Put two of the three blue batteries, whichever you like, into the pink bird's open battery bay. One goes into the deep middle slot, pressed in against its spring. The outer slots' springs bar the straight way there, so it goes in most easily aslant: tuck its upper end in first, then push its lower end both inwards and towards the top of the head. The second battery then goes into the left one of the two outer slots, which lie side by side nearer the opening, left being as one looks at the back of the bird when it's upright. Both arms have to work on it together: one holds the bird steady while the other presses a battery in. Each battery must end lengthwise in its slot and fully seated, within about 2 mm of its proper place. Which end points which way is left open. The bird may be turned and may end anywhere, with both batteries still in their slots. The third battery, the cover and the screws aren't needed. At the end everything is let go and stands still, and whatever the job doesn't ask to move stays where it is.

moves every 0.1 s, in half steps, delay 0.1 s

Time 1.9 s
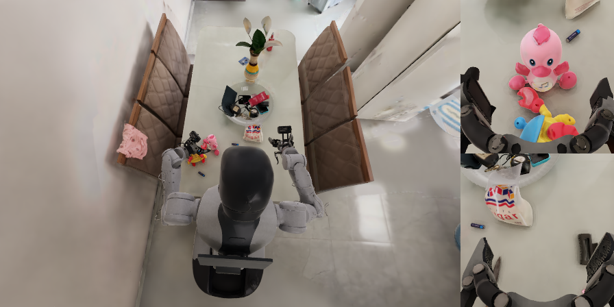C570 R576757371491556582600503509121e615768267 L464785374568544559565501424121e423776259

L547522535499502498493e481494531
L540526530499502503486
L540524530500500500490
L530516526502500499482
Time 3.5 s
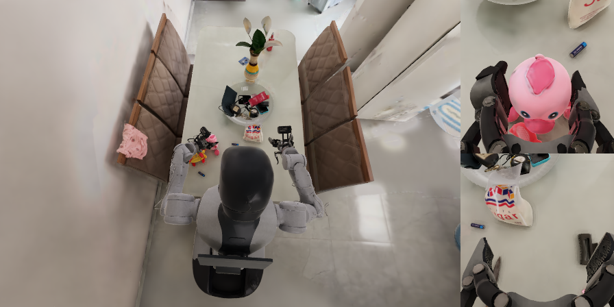C570 R576757371491556582600503509121e615768267 L477792384568544559565501424069e421775269

hold
R487508501498492496500 L500494500500500500490
R476518505495486494500 L500484500501500497490
R451538508489470485491e528468522 L500460500505502496490
R430552511485456478491e533458538 L499438503506502495490e477488507
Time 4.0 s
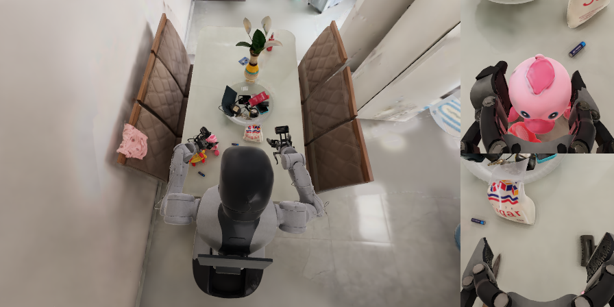C570 R571760372486559580598500518120e616767269 L477791383569544558564500423069e421775269

R425562515485450472488 L499426503516504486490e475488498
R420562518484448475493 L502426499523506478490
R415562516482448475490 L502438495526508470490
R413562517484448475493e481470582 L501442493530510466490
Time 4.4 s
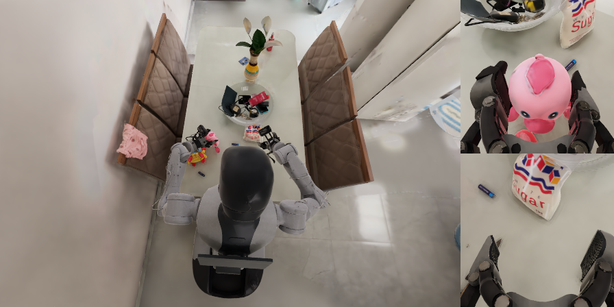C570 R555773373471572564584487553106e617761279 L478778383576529559561502421069e417773268

R410560516484448475489e476464586 L498462496523506474490e480490494
R418560518484448475492 L496474500514502482490e464482499
R414560518484448475489 L499490498506504495490
R409560518482448475493 L500496500
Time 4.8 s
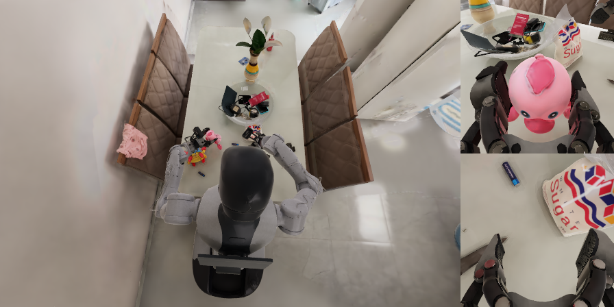C570 R538786376466584541555482582094e610756295 L478771382581508558558504419069e415772267

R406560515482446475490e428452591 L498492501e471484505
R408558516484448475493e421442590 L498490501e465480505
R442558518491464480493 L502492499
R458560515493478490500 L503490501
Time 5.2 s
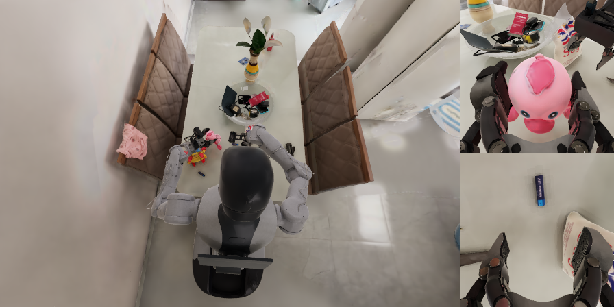C570 R522800378470594518519487597083e596750311 L478772382581508557557504418069e411770267

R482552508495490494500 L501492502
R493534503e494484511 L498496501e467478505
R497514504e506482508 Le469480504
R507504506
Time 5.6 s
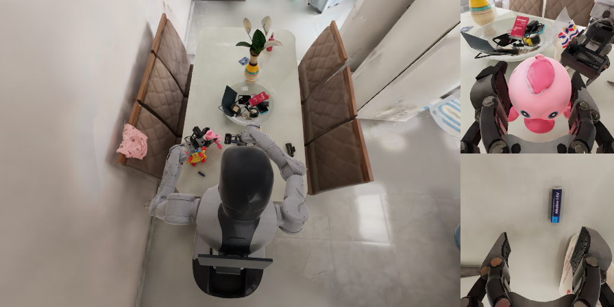C570 R517808379472595513511489599080e590749314 L478770382581507558558504418069e409769268

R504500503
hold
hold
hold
